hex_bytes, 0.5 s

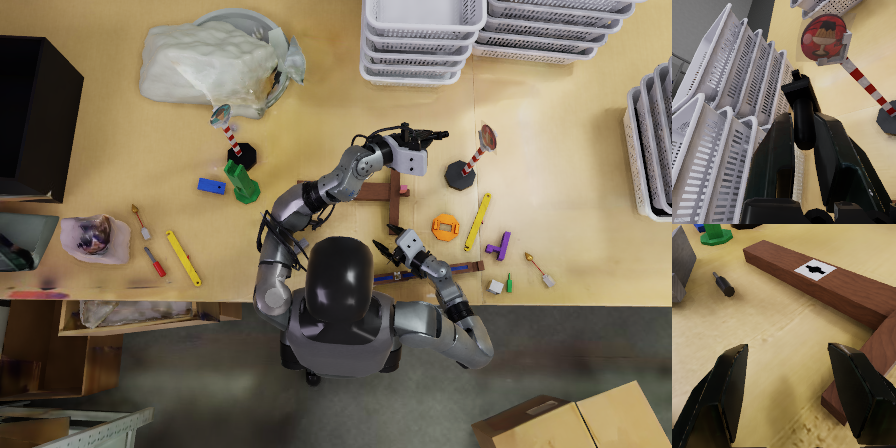R 118 1276 253, -71 34 61, 68 10 73, 49. L 187 1003 401, 85 33 41, 6 72 -69, 12. Camera 1340, 0 98 22, 100 0 0

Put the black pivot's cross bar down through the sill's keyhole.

80080080080080080064642AC9E8EB3003F1930FFF
